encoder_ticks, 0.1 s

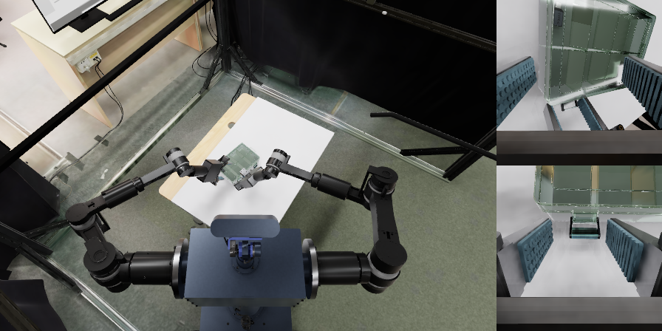R joints -16 79 -73 67 54 19, 493 27 38, 34 36 -87, 73 -69 0, 50. L joints 11 49 -95 110 -48 67, 528 98 82, 46 -38 -80, 66 -46 59, 77. Camera -182 -7 1366, 50 0 -87, 0 -100 0
1867,2943,1222,2805,2664,2265,50,2173,2606,972,3300,1497,2806,77

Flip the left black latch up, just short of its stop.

1806,2836,1097,2676,2553,2336,50,2173,2606,972,3300,1497,2806,78
